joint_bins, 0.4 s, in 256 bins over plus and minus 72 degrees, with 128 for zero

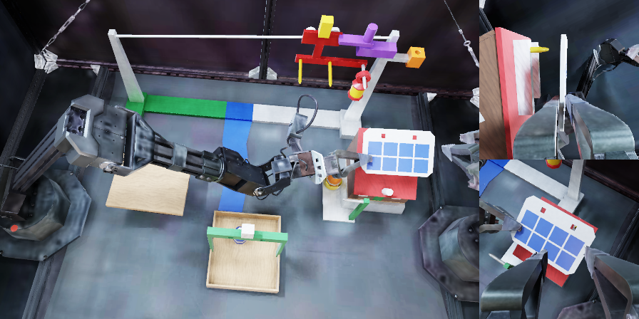R joints 21 -58 41 -46 92 70, 106 -319 291, 61 41 -68, 56 -83 0, 33. L joints 9 41 -1 -14 -46 -57, 129 -209 165, 30 -95 8, -39 -5 92, 3. Camera -230 25 838, 44 2 -90, 9 -100 2

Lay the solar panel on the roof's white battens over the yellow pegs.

128 128 128 128 128 128 139 128 128 128 128 128 128 0
